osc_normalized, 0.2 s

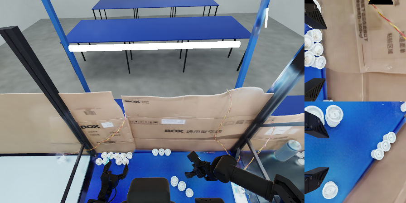R 309 -271 107, 30 26 -92, 65 -76 0, 71. L 374 227 123, 95 -16 -26, -16 -99 -1, 108. Camera -55 -34 1188, 69 1 -72, -1 -100 -3

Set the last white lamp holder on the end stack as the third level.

[0.089, -0.080, -0.028, 0.000, -0.001, -0.007, -0.34, 0.000, 0.000, 0.000, 0.000, 0.000, 0.000, -1.00]
